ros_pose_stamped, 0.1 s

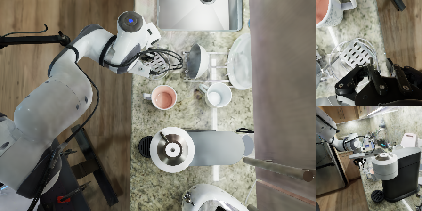R 653 283 78, -2 0 -100, -72 70 1, 37. Camera 566 -32 1132, 6 10 -99, 88 -48 1
pose: {position: {x: 0.6528, y: 0.2827, z: 0.0782}, orientation: {x: 0.389, y: -0.921, z: -0.004, w: 0.010}}
gripper: {position: 0.0371}

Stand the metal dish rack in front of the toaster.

pose: {position: {x: 0.6611, y: 0.2862, z: 0.0715}, orientation: {x: 0.389, y: -0.921, z: 0.000, w: 0.001}}
gripper: {position: 0.0008}
